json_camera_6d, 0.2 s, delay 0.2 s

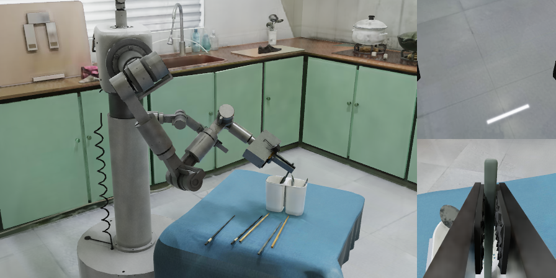R 312 112 1831, 80 58 -19, -50 45 -74, 5. L 77 43 2649, 71 54 45, 29 36 -89, 94. Base. Camera 930, 0 -94 -34
{"right": {"position": [0.312, 0.112, 1.831], "rotation": [0.338, -0.680, -0.650, -0.502, 0.454, -0.736], "gripper": 0.005}, "left": {"position": [0.077, 0.043, 2.649], "rotation": [0.639, -0.763, -0.100, 0.292, 0.361, -0.885], "gripper": 0.094}, "base": [0.000, 0.000, 0.000]}

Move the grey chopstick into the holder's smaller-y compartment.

{"right": {"position": [0.317, 0.086, 1.818], "rotation": [0.339, -0.687, -0.643, -0.501, 0.447, -0.741], "gripper": 0.000}, "left": {"position": [0.077, 0.043, 2.649], "rotation": [0.640, -0.762, -0.101, 0.293, 0.362, -0.885], "gripper": 0.094}, "base": [0.000, 0.000, 0.000]}
